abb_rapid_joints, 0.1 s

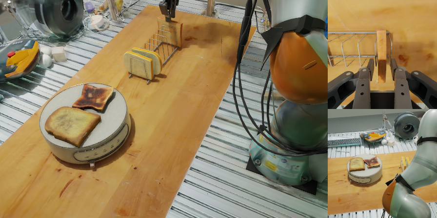R joints -46 50 23 -58 -18 75 -22, 560 -390 139, -1 0 -100, -5 -100 0, 35. Camera 99 568 744, 32 -59 -74, -90 -44 -4
MoveAbsJ [-46.1,50.2,23.0,-57.7,-17.8,75.3,-22.1], vmax, fine, tool0;
g_MoveTo 34.5;

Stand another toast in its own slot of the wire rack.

MoveAbsJ [-45.6,48.0,24.2,-57.6,-18.1,77.1,-25.2], vmax, fine, tool0;
g_MoveTo 68.0;
